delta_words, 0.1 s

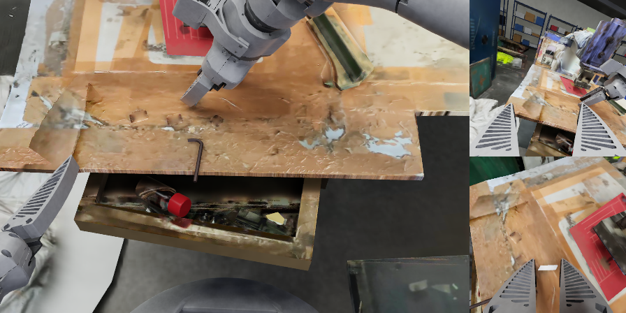R -59 747 537, -39 90 19, 43 0 90, 47. L -257 640 325, 8 37 93, 95 -31 4, 119. Camera 774, 0 88 48, 100 0 0

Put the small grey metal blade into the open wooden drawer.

R left 1 down 1 away 1 tipaway 0 open 1
